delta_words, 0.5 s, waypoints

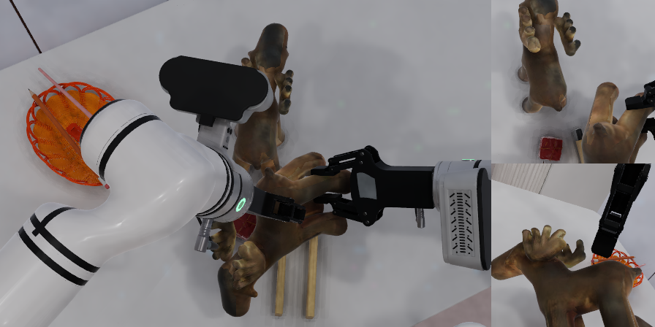R 93 837 258, -85 49 18, -11 -49 86, 27. L 20 783 215, 27 95 15, 93 -22 -28, 61. Camera 1002, 0 95 32, 100 0 0

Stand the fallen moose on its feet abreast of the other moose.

R up 1 tipaway 0 close 27 L right 16 down 58 away 11 tipaway 0 open 1
